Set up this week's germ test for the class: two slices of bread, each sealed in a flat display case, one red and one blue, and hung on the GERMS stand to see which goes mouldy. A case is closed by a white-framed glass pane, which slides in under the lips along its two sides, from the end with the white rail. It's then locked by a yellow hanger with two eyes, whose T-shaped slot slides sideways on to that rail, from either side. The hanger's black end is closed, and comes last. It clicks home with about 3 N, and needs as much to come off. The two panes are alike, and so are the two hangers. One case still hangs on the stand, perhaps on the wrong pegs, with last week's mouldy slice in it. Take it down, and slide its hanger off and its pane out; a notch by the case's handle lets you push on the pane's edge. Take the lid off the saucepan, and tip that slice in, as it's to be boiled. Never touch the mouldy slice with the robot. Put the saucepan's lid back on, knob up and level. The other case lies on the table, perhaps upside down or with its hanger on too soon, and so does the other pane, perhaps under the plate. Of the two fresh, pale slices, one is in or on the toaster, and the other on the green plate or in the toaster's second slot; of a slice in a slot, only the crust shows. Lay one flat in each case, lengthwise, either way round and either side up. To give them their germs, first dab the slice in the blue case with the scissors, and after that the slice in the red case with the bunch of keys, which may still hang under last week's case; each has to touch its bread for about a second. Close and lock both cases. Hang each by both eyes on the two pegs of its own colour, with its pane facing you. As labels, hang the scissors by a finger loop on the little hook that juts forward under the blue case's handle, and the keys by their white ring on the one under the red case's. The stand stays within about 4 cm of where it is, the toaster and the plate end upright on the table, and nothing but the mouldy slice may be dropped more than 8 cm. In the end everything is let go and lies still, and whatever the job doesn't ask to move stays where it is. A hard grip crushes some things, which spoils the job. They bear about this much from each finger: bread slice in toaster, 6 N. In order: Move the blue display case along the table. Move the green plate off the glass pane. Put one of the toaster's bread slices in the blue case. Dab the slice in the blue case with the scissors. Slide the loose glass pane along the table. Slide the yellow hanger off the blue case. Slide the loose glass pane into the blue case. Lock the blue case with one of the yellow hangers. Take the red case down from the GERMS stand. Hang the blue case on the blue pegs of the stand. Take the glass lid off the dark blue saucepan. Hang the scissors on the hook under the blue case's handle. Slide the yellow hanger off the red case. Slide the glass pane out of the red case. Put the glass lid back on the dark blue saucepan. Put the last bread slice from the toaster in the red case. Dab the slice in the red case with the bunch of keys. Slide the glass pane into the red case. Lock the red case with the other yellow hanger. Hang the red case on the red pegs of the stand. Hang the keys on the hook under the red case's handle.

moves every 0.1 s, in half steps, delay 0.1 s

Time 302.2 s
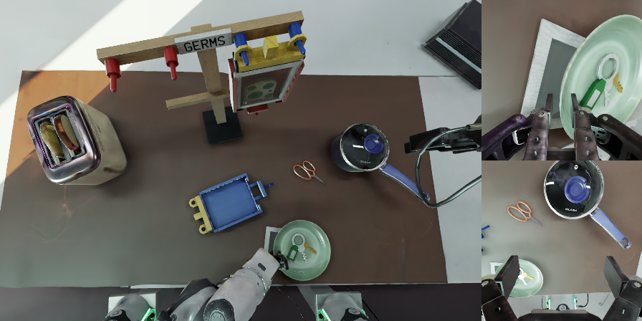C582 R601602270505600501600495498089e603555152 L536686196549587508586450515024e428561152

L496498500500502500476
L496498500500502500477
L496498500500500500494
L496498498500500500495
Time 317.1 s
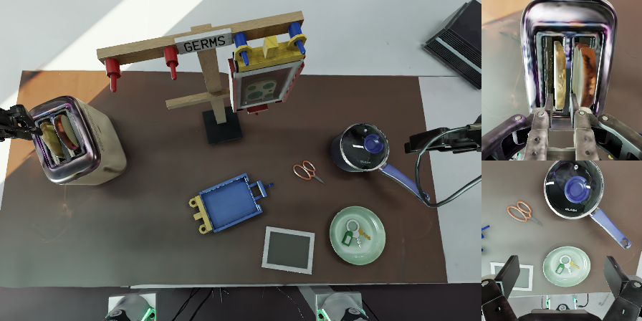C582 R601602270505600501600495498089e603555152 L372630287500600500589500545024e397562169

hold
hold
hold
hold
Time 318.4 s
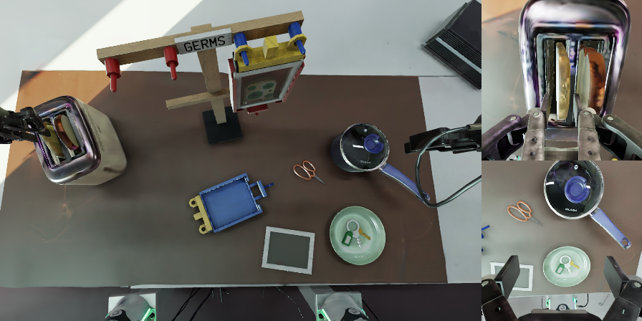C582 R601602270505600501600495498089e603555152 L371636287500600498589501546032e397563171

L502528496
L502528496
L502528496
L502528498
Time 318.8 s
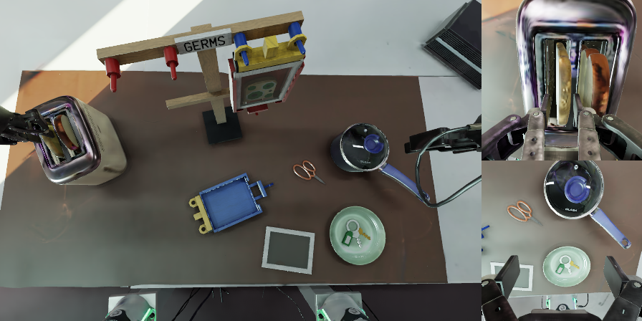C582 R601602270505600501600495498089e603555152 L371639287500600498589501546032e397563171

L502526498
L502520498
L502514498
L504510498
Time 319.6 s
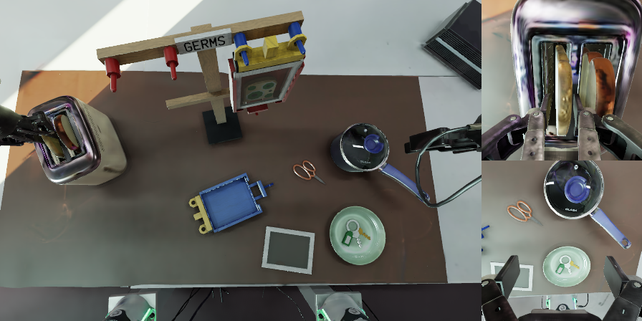C582 R601602270505600501600495498089e603555152 L370643288499600499589501546032e397563171

L505494492
L505494492
L504494496
L502498498
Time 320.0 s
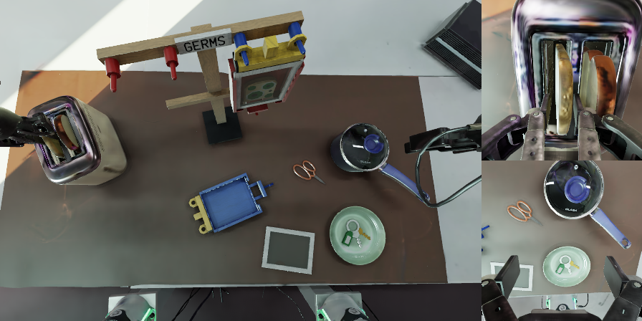C582 R601602270505600501600495498089e603555152 L371643287499600500589501546032e397562170

hold
L502502502
L502502502
L502502504
L502502504
L502502504
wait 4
L500502502500500500468
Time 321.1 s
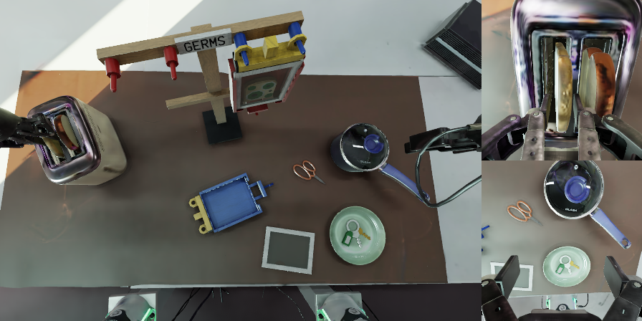C582 R601602270505600501600495498088e603555152 L371643286500600500589500546032e397562169

L500502502500500500468
L500502502500500500469
L498502502500500500486
L498502502500500500488
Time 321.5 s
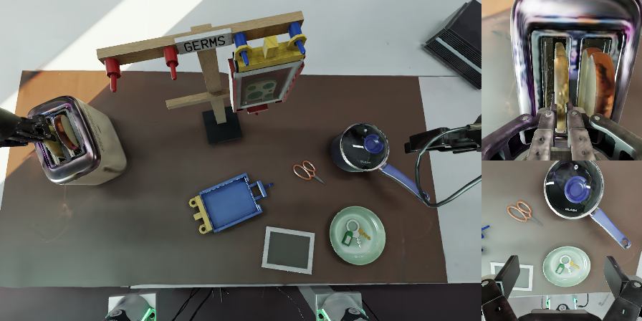C582 R601602270505600501600495498088e603555152 L371643286500600500589500546012e397562169

L498502502500500500489
L498502502500500500489
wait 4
L500490502
L500480502
L500464502
L500450500
L500432498
L501418494
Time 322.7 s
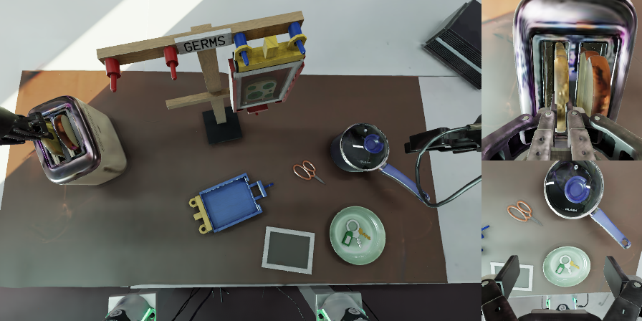C582 R601602270505600501600495498088e603555152 L371640288499600501589500546012e397562169

L501410492
L501406490
L501408490
L501408490
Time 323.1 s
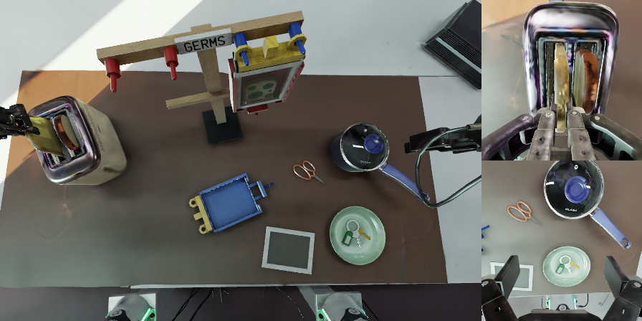C582 R601602270505600501600495498088e603555152 L371629288500600501589500546012e396562169

L501410490
L501410492
L501410490
L503410488496500498490
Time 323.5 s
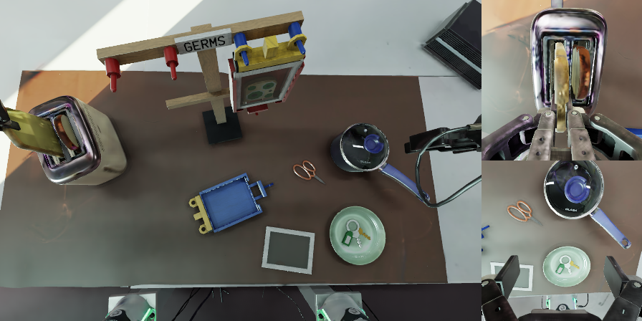C582 R601602270505600501600495498088e603555152 L371617287500600501589500546012e396562169

L522408464499500492490
L539404442502500486490
L553400415506502483490
L564390392506502481490
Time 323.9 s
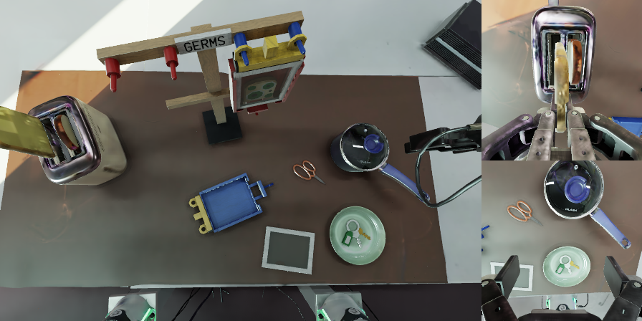C582 R601602270505600501600495498088e603555152 L374605284504600502589496546012e396561167

L572388377508502481490
L575392367506500479490
L570410377506500481490
L560428390504502482490
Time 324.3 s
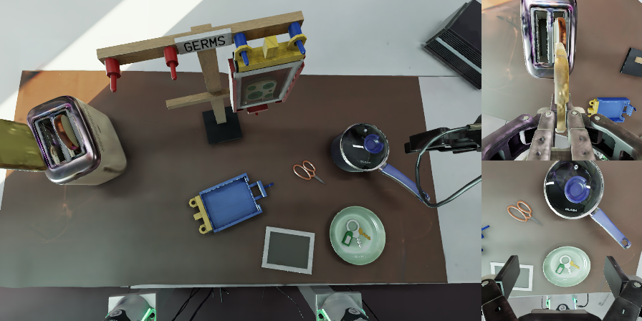C582 R601602270505600501600495498088e603555152 L384587271513599508588485545012e397557155

L543460422501502488490
L528484449499500494490
L518502468
L515506477
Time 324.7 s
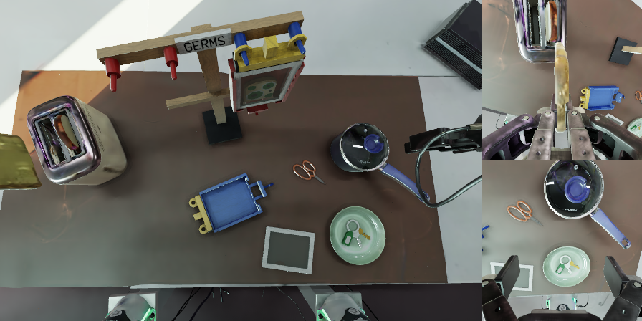C582 R601602270505600501600495498088e603555152 L388580262518598510587479544012e397554146

L512504479
L510500481
L508498481
L504496482
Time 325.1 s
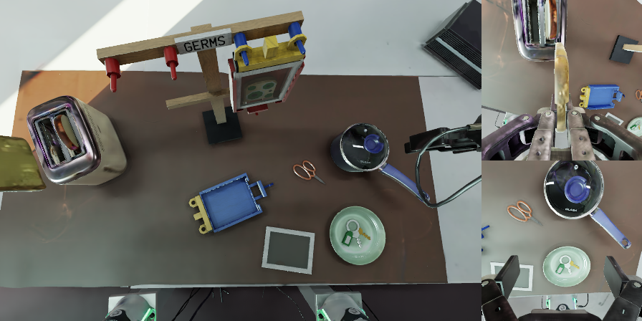C582 R601602270505600501600495498088e603555152 L390581261519598509587479544012e397554145

L502496484
L499498490
L496500496
hold
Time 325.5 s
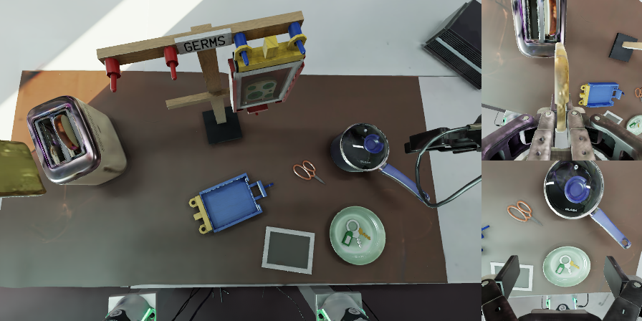C582 R601602270505600501600495498088e603555152 L390580259520598509587479544012e397554143

L498502504
L500502504
L500500504
L498500504
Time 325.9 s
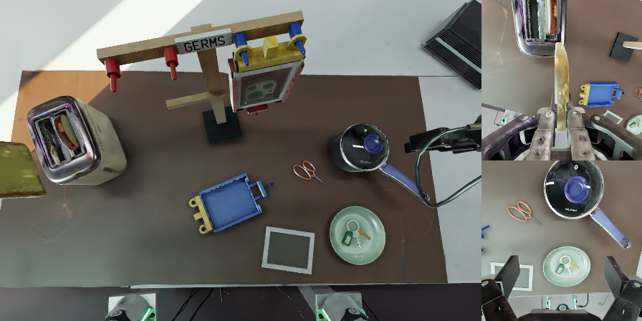C582 R601602270505600501600495498088e603555152 L390580259520598509587478544012e397554143

L498500504
L498500504
L498500504
L498500504
L505502507500502498490e499500506
L523508513503508494490e502500504
L554516520505516487490e502500502
L591526528508526479490e504500500
L625538536513534471490e504500496
L653544537516538464490e507498493
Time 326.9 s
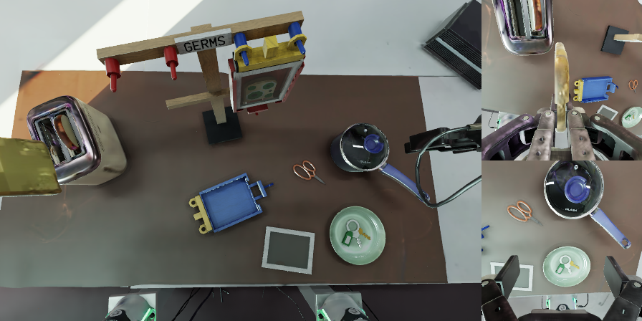C582 R601602270505600501600495498088e603555152 L399582261527596509588471538012e397554143

L678550531519542458490e507498489
L693550521521542452490e506498483
L704548510524540446490e507498477
L705548498524534444490e505496470
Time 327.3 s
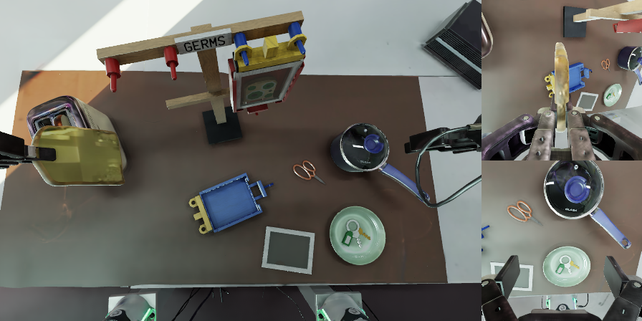C582 R601602270505600501600495498088e603555152 L427589266550586508584449517012e398554143

L701548486524526442490e504496464
L690550472522518442490e503496458
L673554461522510444490e499496454
L652562452518502448490e497496451
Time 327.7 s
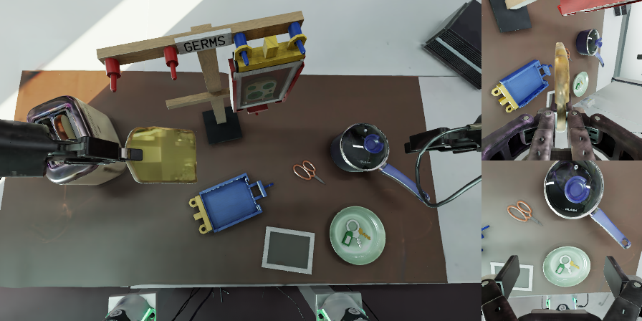C582 R601602270505600501600495498088e603555152 L460596266576565506565424500012e400554142

L628574448515492453490e493496449
L605588443510484461490e492498449
L579604438507478469490e489498451
L556616434504474478490e487498450
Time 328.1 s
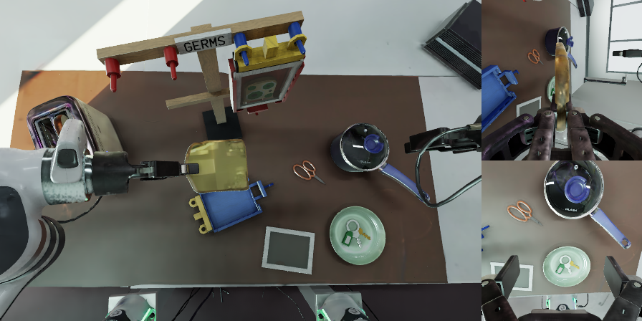C582 R601602270505600501600495498088e603555152 L483609261589543510544410497012e400554139

L530626427501472488490e487498452
L510632423498470496490e485500454
L493632419496472502490e485500456
L479628415495474508490e482500458
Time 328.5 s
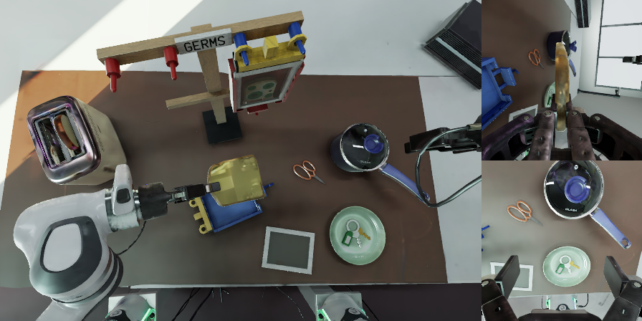C582 R601602270505600501600495498088e603555152 L490630252590537522537407506012e400553136

L471618418495476510490e482500460
L464602424497478512490e482500462
L465582432499482512490e484500464
L468558444501488512490e484500466
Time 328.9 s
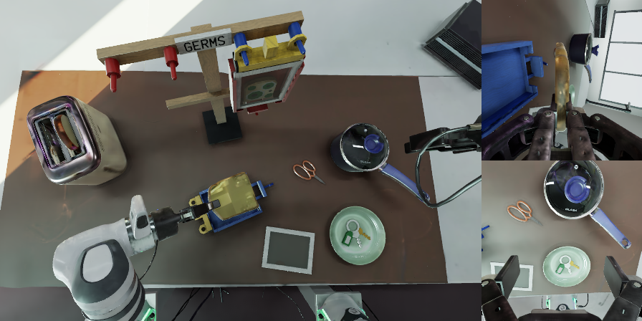C582 R601602270505600501600495498088e603555152 L488651240585543530540410517012e399553134

L474530461503492508490e485500470
L482506480506494505490e487500472
L487490491508496503490
L490484495508498501490
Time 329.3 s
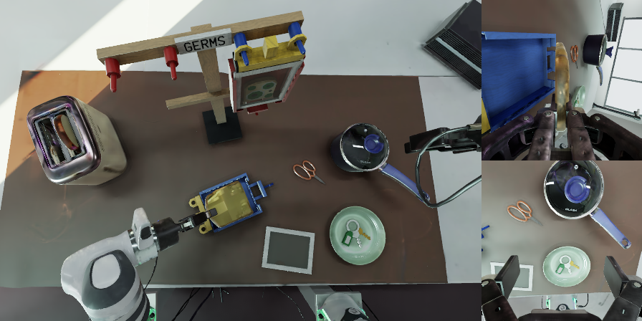C582 R601602270505600501600495498088e603555152 L485659235582547532543412521012e399553133

L492484497508498501490
L492484497508498501490
L492484497508498501490
L492486495508498501490
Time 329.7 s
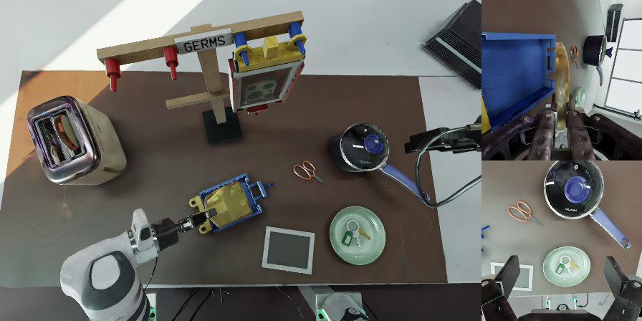C582 R601602270505600501600495498088e603555152 L485658235582547532543412520012e398553132

L492488495
L494494497
L496498502
L498502504
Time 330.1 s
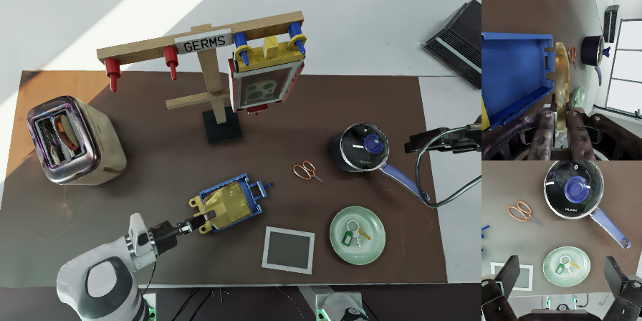C582 R601602270505600501600495498088e603555152 L484656233582546534543411518012e397553130

L499504506
L502504504
L504504502
L504504502
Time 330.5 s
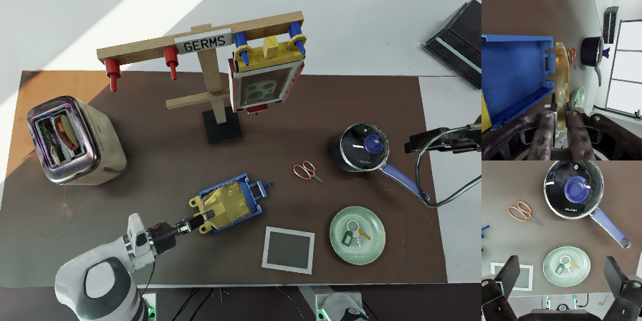C582 R601602270505600501600495498088e603555152 L484656234582546535543411518012e397553130

L504504502
L504504502
L504504504
L504504504
L508520505500504496490
L511536505501506490490
L513550507501508488490
L509558509501508488490
L505554511499506492490
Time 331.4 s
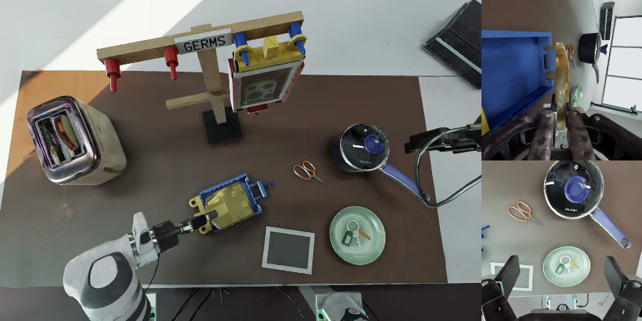C582 R601602270505600501600495498088e603555152 L486661233585541532539409515012e400553134

L503546510
L503536512
L505526513
L505516513
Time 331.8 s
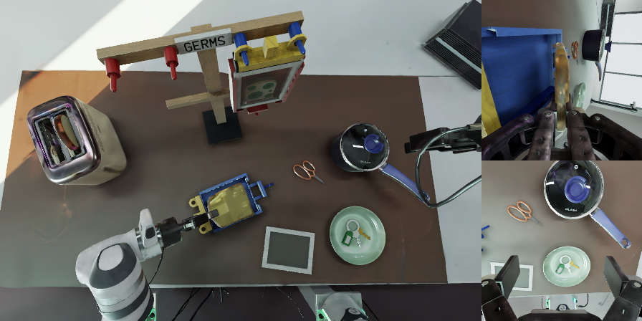C582 R601602270505600501600495498088e603555152 L486667233586540531537408515012e403554140

L503516512
L501520512
L501524510
L505526513
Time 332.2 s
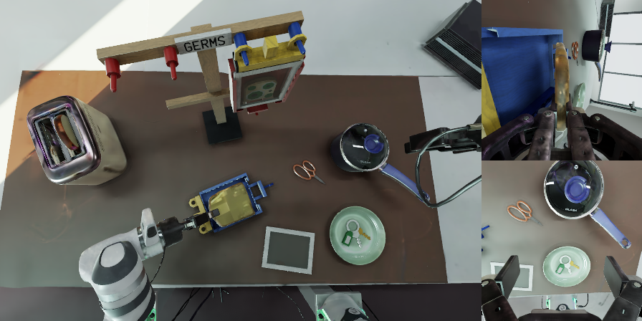C582 R601602270505600501600495498088e603555152 L487668233587539531536408515012e404554142

L509528513
L509524511
L509518509
L507510507
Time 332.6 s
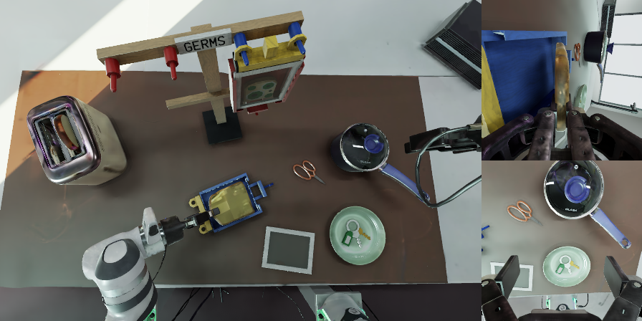C582 R601602270505600501600495498088e603555152 L487671234586540532537408515012e405554144

L507506507
L508502505
L508502505
L506502505
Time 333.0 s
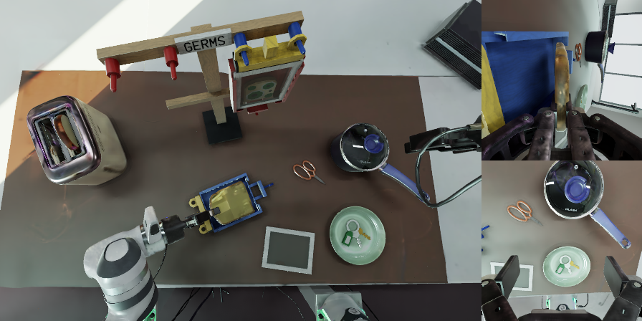C582 R601602270505600501600495498088e603555152 L487671235586540531537408515012e406554145

L506504503
L504504502
hold
hold
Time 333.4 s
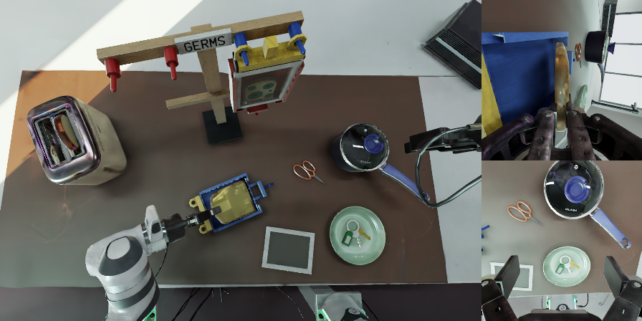C582 R601602270505600501600495498088e603555152 L488672235586540531537408515012e406555146

hold
hold
hold
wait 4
L498498498502500500524
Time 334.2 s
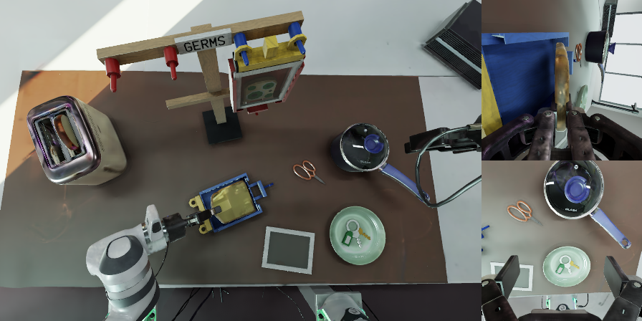C582 R601602270505600501600495498088e603555152 L488672235586540531537408515012e407555147

L498498498502500500524
L498498498500500500524
L498498498500500500513
hold
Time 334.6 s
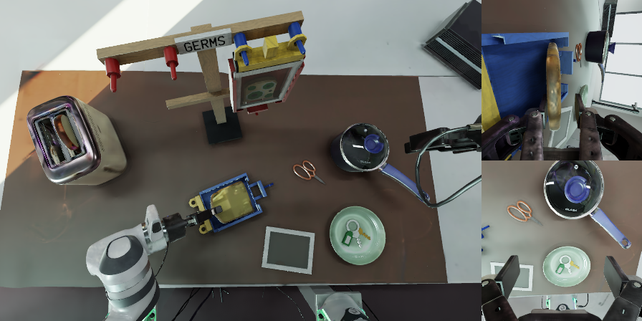C582 R601602270505600501600495498088e603555152 L488672235586540531537408515035e407555147

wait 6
L494504495
L492510495
L485512492
L479514490
L471510487
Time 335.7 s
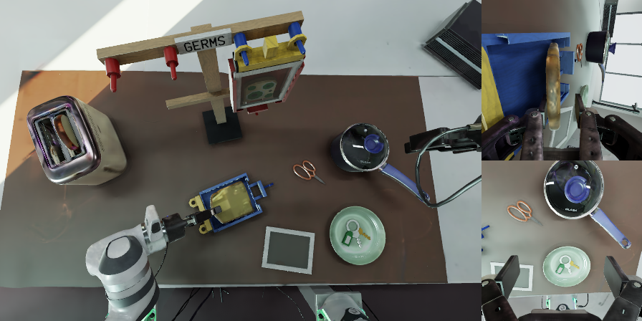C582 R601602270505600501600495498088e603555152 L487673235586540531537408515036e406555147

L468506484
L460498480
L454490477
L449456472
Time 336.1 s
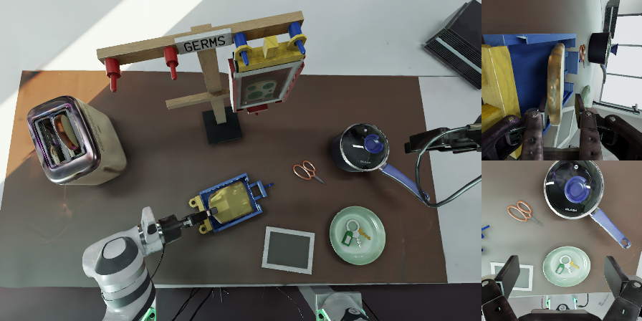C582 R601602270505600501600495498088e603555152 L483675234586540532537408516036e405555146

L445426472
L451406472
L455400473
L466428476
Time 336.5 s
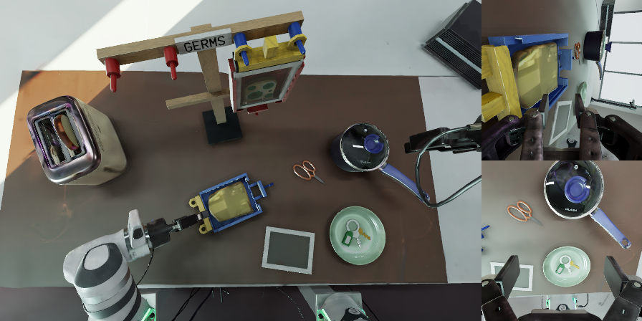C582 R601602270505600501600495498088e603555152 L477666232587539531537408514036e399554137

L476458481
L481486486
L485504490
L486508496496498504500
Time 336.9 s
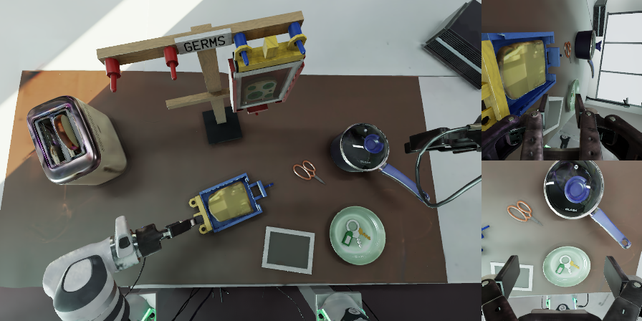C582 R601602270505600501600495498088e603555152 L475658230587537532535407513036e394554127

L488508499
L490504499
L494502499
hold
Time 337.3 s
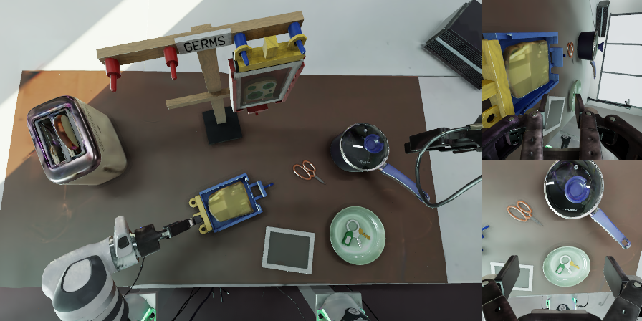C582 R601602270505600501600495498088e603555152 L474659230587539532536408515036e394554127

hold
L502496496
L502496496
L500496498
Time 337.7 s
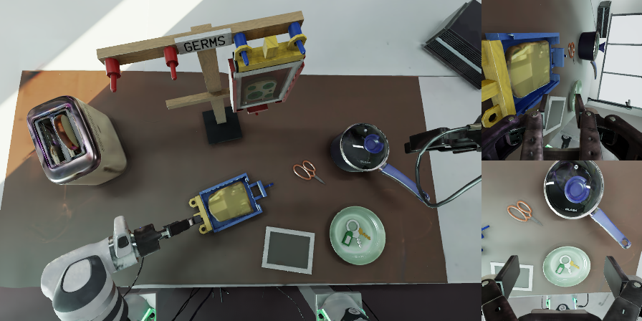C582 R601602270505600501600495498088e603555152 L474660230586539531536408515036e394554127

hold
hold
hold
L502502500500502502500e502500502
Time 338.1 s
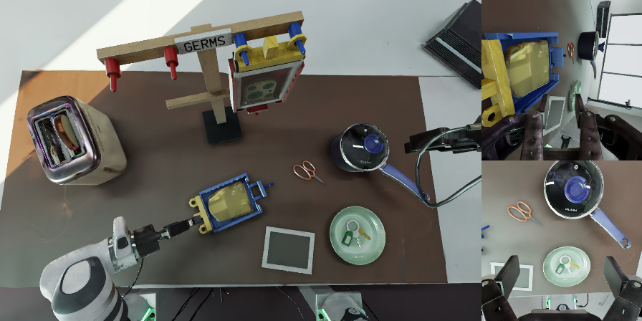C582 R601602270505600501600495498088e603555152 L474659229586539532536408515036e394554126

L502502498498504504500e504500502
L502504496495506506500e506500503
L504504496493508507500e510498503
L504504496491512511500e511498505
